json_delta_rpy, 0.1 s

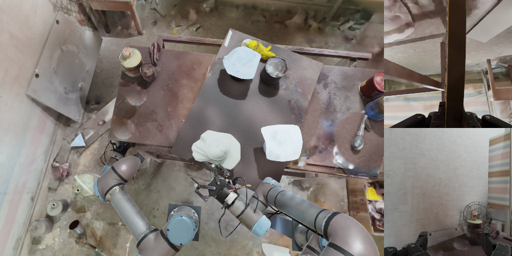R 235 258 1128, 60 80 -7, 80 -60 0, 76. L 485 728 432, 91 -27 -31, 30 95 6, 19. Camera 172 278 2103, 23 2 -97, 9 -100 0

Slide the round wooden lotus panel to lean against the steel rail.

{"left": {"position": {"x": 0.3, "y": -0.3, "z": -0.2}, "grip": 0.00}}
